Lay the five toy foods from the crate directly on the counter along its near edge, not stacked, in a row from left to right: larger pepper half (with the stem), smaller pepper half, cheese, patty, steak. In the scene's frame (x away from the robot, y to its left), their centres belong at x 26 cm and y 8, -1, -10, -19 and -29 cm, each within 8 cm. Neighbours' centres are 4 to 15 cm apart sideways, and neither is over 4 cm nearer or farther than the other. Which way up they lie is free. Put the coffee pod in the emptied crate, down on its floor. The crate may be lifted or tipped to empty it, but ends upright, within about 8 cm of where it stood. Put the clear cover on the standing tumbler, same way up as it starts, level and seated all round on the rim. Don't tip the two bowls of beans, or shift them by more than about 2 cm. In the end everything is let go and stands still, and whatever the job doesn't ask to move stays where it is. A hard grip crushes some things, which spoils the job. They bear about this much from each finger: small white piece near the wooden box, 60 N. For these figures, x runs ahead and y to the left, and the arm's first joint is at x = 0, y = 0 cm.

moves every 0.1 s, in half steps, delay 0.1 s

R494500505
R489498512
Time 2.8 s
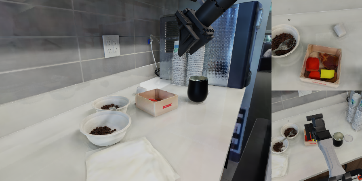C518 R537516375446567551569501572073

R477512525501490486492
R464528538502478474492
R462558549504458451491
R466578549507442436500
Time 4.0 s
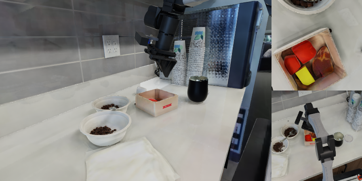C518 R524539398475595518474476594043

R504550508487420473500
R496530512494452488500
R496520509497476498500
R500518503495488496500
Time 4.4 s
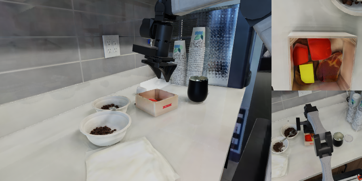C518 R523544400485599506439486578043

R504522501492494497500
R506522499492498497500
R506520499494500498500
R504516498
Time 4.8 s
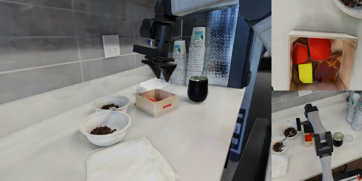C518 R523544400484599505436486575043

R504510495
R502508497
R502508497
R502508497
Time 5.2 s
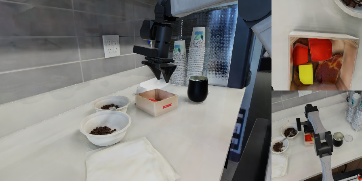C518 R523545400484599504436487575043

R502506497
R504504498
R502504497
R502504497
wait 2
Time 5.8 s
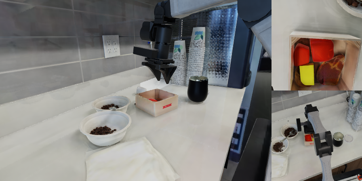C518 R523546400485599503436488576043

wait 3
R500514500497500498500
R498530499494502495500
R500560497488502489500
R498582496484502488500
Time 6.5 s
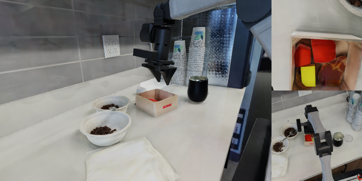C518 R524549400487599501436491576043

R500588493482502487500
R503580492484500488500
R502560494489500492500
R501544496492500494500
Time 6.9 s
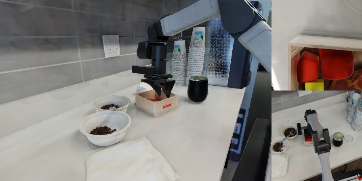C518 R525563398496600492436504576043

R500530497494500495500
R498526499
R497516500
R496508502
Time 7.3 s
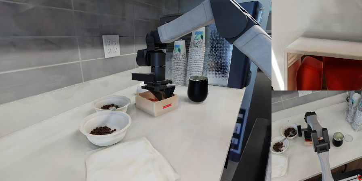C518 R525568398499599488436508576043

R496508502
R496508502
R496508502
R496508502
R496508502
R497506500
R498504499
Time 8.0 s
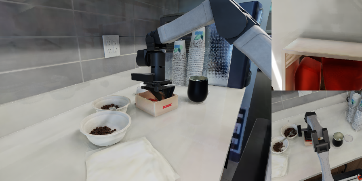C518 R525568398498599488436508576043

R498504499
R500504500
R500504500
R498504499
R500504500
R500504500
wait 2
R501502498498500499479
R501500498498500499479
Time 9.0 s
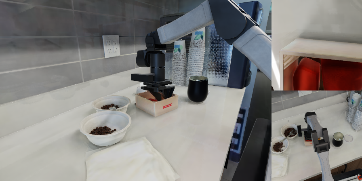C518 R525568398499599488436508576037

R498500503500500500491
R498500503500500500495
R498500503500498500495
R498500503502498501495
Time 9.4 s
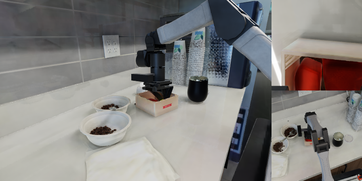C518 R525568398499599487436509577027

R498500503502500501505
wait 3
R496484505504500505500
R494470505507500508500
R490450510510500510500
R488430513515500513500
R487390515522500521500
R484352515528500526500
R513304499530500527500
R539274487531500525500
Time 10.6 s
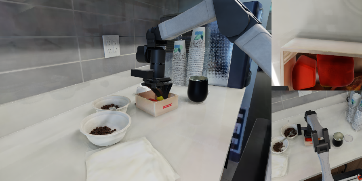C518 R523562399494599492436502577027

R578330465524500515500
R606404451514500505500
R623474441507500498500
R622504446506500495500
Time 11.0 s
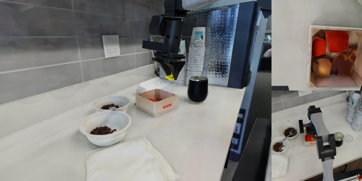C518 R534543394486599500437491577027

R626516447506500495500
R630518449508498496500
R626538451503498492500
R618560451497496488500
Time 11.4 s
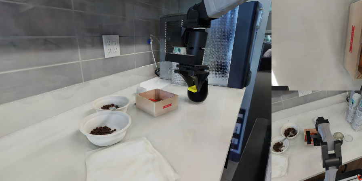C518 R554553385490599497439496579027

R591564458497494488500
R571558465497492490500
R541542478502492494500
R527534487502494497500
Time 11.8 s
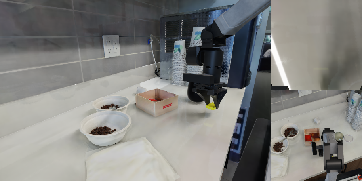C518 R568568378495599490438505579027

R517524490501496496500
R514518491498496493500
R514508491498498493500
R513504492
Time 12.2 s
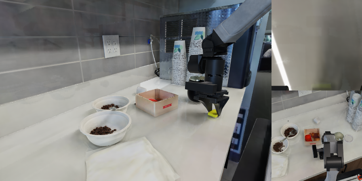C518 R569573377495599488437506578027

R513504492499498494500
R513504492499498494500
R513504492499498494500
R513504492499498494500
R513504492499498494500
R513504492499498494500
R513504492499498494500
R513504492499498494500
R513504492499498494500
R513504492499498494500
R513504492499498494500
R513504492499498494500
R513504492499498494500
R513504492499498494514
R513504492499498494512
R513504492499498494509
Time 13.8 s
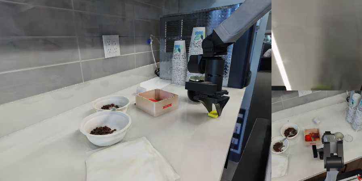C518 R569573377496599488437507577033

R510504497
R510504497
R510504497
R505488504507498500500
R503474510512498504500
R495456524520498507500
R486438537527498510500
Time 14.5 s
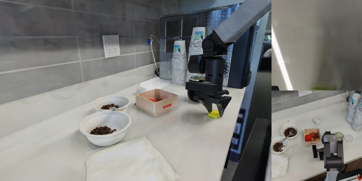C518 R569573377496599488437507578037

R474412555529498511500
R464388576529498514500
R436378577524494515500
R421382561512490514500
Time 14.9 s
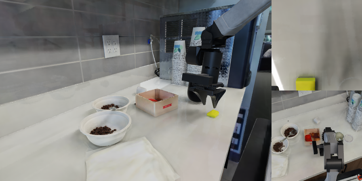C518 R565565385491600496437497577037

R387412546505488514507
R358436534499488514507
R341448527500490517508
R338446527501494518500
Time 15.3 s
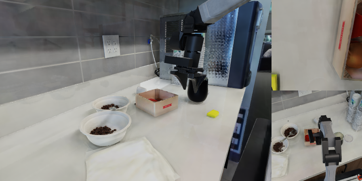C518 R546554395485599496432492573045

R348444525501498518507
R354444519503498517500
R376450510501498516506
R392454502501498513500
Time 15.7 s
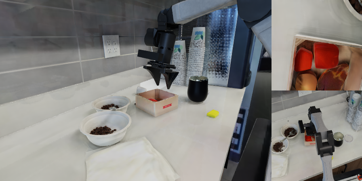C518 R521551401477597494430488570051

R431466482492500504508
R461476466488500499506
R482476467492500497500
R488470479
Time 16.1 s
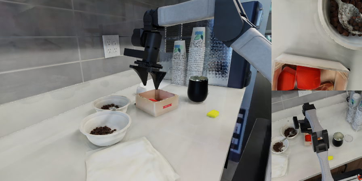C518 R510552400478597488429492570059

R492464487
R496462489
R496464489
R496464489
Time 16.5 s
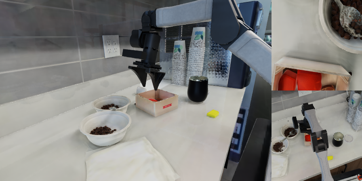C518 R510552399478597486429494570059

R494470491
R498476493
R502478497
R504478501
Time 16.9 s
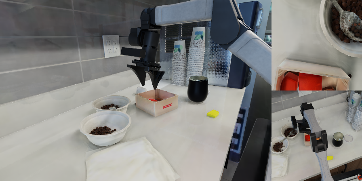C518 R509550397478597486428494570059

R502480504
R502480504
R503482502
R503488502
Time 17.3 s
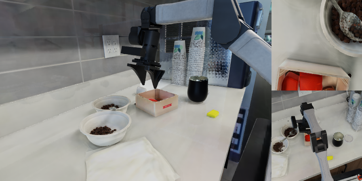C518 R509549397477597487429493570059

R503496502
R504504501
R502508501
R502508501
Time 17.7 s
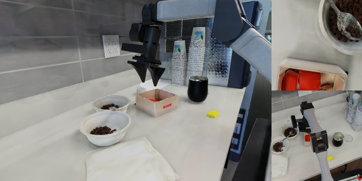C518 R509547397477597488429491570059

R502506501
R502506501
R500506500
R500506500
R500506500
R500506500
R503522502498500496500
R508536503495500494500
R513564499489500487500
R514592495484498481500
R515612493482498477500
R514616491482498477500
R513590492486498482500
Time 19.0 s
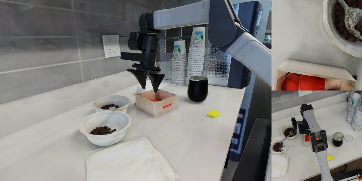C518 R509556397483597484428499570059

R512566491488498486500
R510556493490498490500
R509550494492498491500
R505542496493498492500
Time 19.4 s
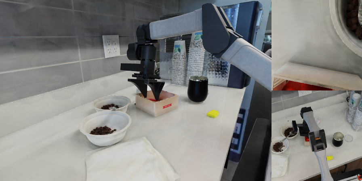C518 R511563396488597480429505570059

R506538495495498494500
R505536496494498495500
R505530496494498495500
R505530496494498495500
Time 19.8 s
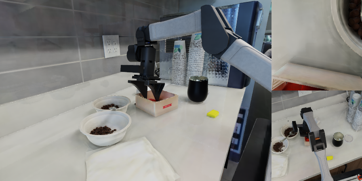C518 R511564396489597479429507570059

R502530497495498496500
R502526497
R502518497
R504518495
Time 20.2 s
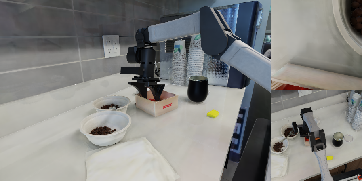C518 R511565396490597478428508569059

R504518495
R504518495
R504518495
R504516495
R504516495
R504516495
R504516495
R504516495
R504516495497500498473
R504516495497500498473
R504516495497500498487
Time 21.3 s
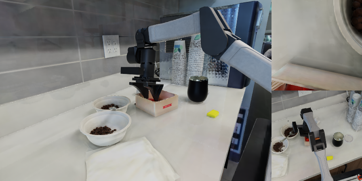C518 R511565396490597478428508569044

R502514497497500498492
R502514497497500498492
R502514497497500498492
R502514497
R502514497
R502514497
R502514497
R502514497
R502514497
R502514497
R502514497
R502514497
R502514497
R502514497
R502514497
R502514497
R500500497500500500490
R497486500502500504490
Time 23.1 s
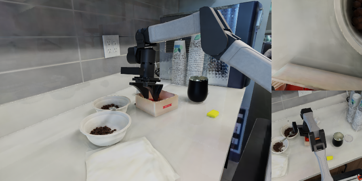C518 R511566396490597478428508569042

R498462506505502506490
R499440512509502512490
R500390517517502520490
R501338523527502530490
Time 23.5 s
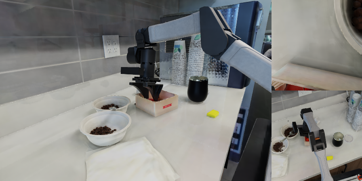C518 R511565396490597478428508569042

R508306523531510535490
R512290521533518539490
R526306485523530532490
R542332449511542523490
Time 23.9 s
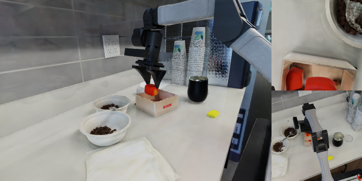C518 R513547398479597488430494571042

R549386424501544513490
R547424416497544510490
R544452410498542513490
R538460404501540516490
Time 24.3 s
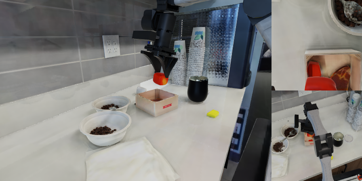C518 R522538389475597492446493584042

R540460395503542520490
R542458389503544522490
R547474383499548519490
R546494380494552515490
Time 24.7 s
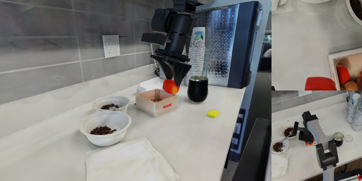C518 R529541372470595495461493592042

R547528383488556506490
R546554387482558497490
R537564413483556493490
R527562436488554493490
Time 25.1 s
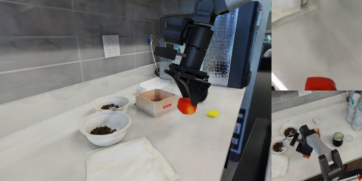C518 R537553352471596492483503598042

R512544467494546498490
R505534484497540500490
R495518496502528501490
R493510500501520498490
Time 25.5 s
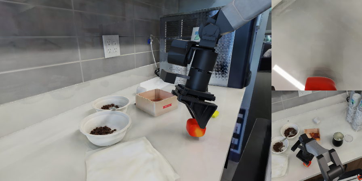C518 R541565346475597492503509600042

R492500501503512500490
R493502500502508497490
R494502501
R494502501
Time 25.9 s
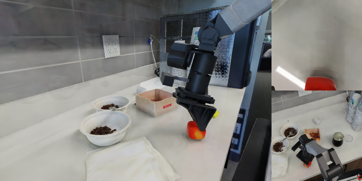C518 R541566345476597492509510599042

R494502501
R494502501
R497502500
hold
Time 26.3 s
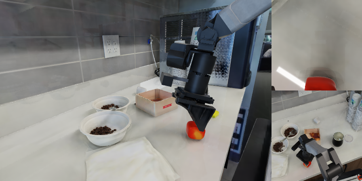C518 R541566345476597492510510599042

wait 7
R497502500503500500514
R497502500503500500512
R497500500503500500508
R490486503505502504500
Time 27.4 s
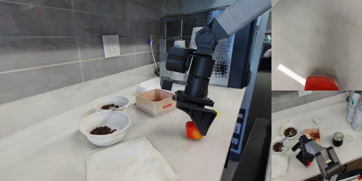C518 R542569345479597491510511599054

R485480507507502508500
R487482508505502506500
R487482508505502506500
R483468510508502513500
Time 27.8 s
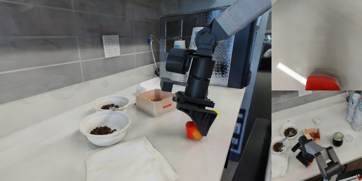C518 R542569345480598492510510599051

R479456512510502517500
R471450516510500520500
R463452520509500519500
R447438531507506518500
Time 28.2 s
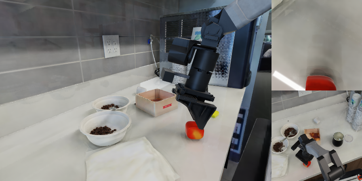C518 R539563346472596497510506599051

R438422541507514515500
R438422557499532502500
R451440566489548487500
R460482585482562477500
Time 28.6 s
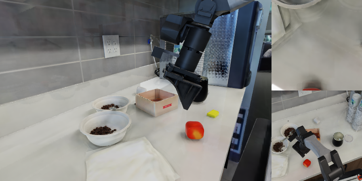C518 R530549352466594502517504598051

R466506604483570475500
R462518619487572478500
R463520622490570483500
R463520617493564485500
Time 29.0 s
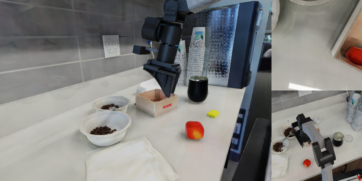C518 R522548368478598503549508587051

R468522608495562486500
R474524595495556486500
R480528585497552488500
R506532556491548481500
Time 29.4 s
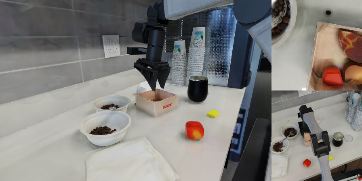C518 R515548385486599507572505569051

R526534532486544475500
R525532516490530480500
R513528517496520489500
R509524512496510495500
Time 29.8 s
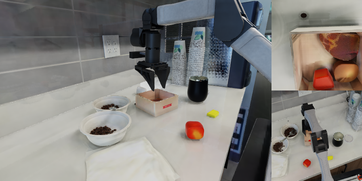C518 R517550389496600505584500554051

R507520510495506496500
R510522507494506495500
R508522509495504496500
R510520507495504496500
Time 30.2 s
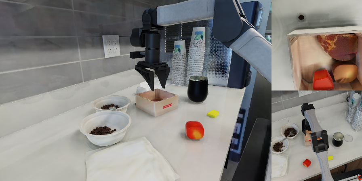C518 R517551390497600505585500552051

R508514503
R503508500
R500504497
hold
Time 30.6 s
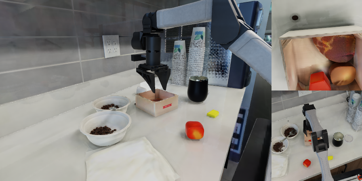C518 R518553391498600504586499551051

hold
R502502491496496505500
R505502484494494508500
R507498483495494506500
R504478488498494509500
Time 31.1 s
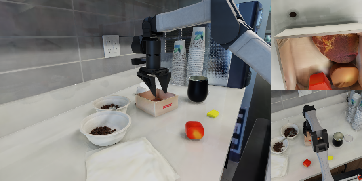C518 R519557389500600501586499551051

R497462498503496512500
R496460499506496512500
R497460500506496512500
R497462500504496511500
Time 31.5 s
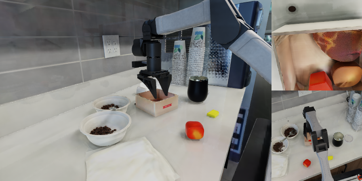C518 R519557389500600499586501552051

R497466500506498509500
R499478502504498505500
R500492500
hold
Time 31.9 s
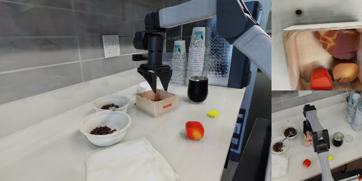C518 R519552389495600502585503553051

R501506498
R501506498
R501506498
R501506498
R501506498
R501506498
R501504498
R501504498
R500504500
R501524498496500495500
R504542498493500492500
R508566493488500486500
R510588490484500481500
R510586490484500481500
